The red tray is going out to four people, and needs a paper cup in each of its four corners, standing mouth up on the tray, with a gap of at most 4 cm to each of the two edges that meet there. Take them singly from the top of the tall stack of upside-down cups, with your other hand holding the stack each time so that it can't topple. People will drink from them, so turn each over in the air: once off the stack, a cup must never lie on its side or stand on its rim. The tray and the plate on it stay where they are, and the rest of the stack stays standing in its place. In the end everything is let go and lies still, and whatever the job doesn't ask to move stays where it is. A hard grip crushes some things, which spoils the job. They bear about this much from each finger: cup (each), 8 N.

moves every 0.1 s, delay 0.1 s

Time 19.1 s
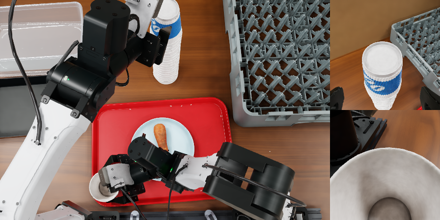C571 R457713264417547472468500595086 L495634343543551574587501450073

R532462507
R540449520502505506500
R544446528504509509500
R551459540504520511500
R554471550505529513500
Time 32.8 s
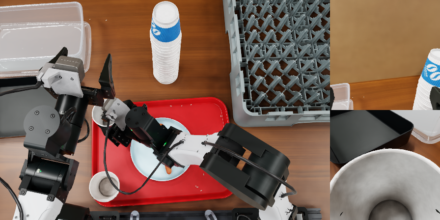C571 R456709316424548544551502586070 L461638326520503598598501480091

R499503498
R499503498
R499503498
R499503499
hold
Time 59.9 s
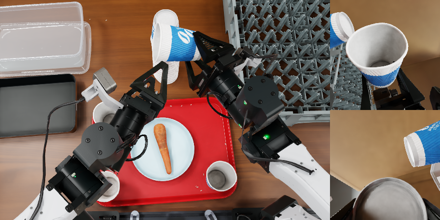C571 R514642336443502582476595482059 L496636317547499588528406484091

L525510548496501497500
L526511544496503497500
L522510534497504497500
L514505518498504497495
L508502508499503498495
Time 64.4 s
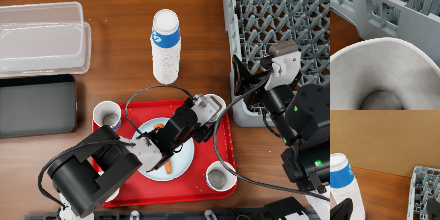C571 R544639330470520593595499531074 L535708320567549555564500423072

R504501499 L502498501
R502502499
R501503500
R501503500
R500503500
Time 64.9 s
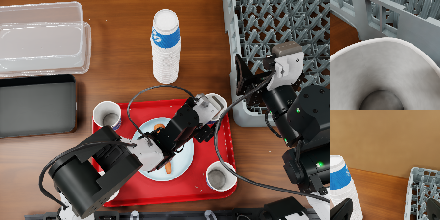C571 R545638330471519594596499529074 L535708320567548556564501423072

R500503500
R500502500
hold
R499502500
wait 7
L500500501
L501500502
L501501503
L500505503
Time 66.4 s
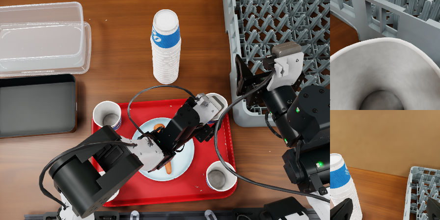C571 R545639330472520594596499529074 L536707321567548557564501423072

L500510502
L499512502
L499511502
L498506502
L498502502
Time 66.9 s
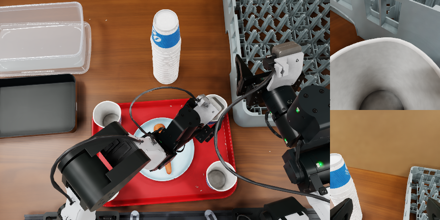C571 R545639330472520594596499529074 L536711321567548557564501423072

L496499499500500500520
L494496498500500500520
L486483491500500500510
L478471485
L473456479
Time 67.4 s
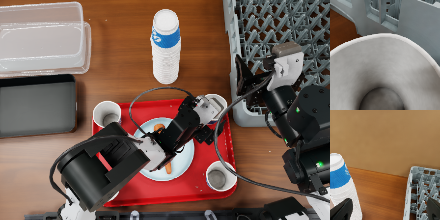C571 R545639330472520594596499529074 L535711320566550556564501423091

L472449479502500498500
L471453478
L471459478
L477471483
L483482488
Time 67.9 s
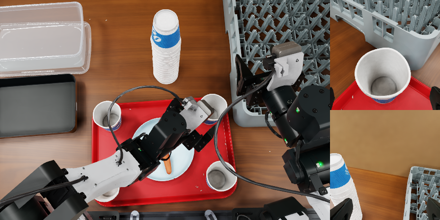C571 R545639330472520594596499529074 L525690312567548556564501423091

L488496492
L490504493
L491505494
L491505494
L491505494
L491505494
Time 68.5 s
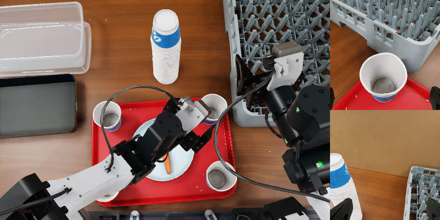C571 R545639330472520594596499529074 L524688311567548557564501423091

L493502496
L496500499
L498500500
hold
hold
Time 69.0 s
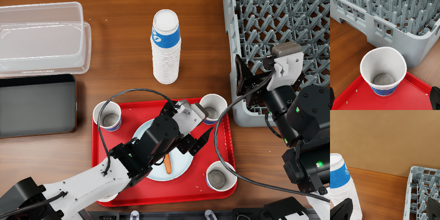C571 R545639330472520594596499529074 L522689309567549556564501423091

hold
hold
hold
hold
hold
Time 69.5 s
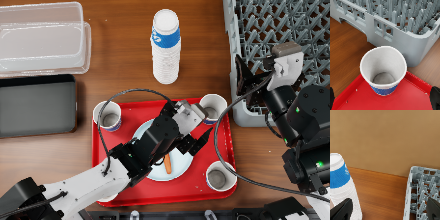C571 R545639330472520594596499529074 L522689309567549556564501423091

hold
hold
hold
hold
hold
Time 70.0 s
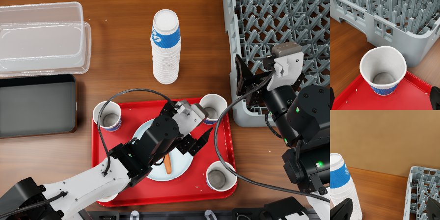C571 R545639330472520594596499529074 L522689309567549556564501423091

done
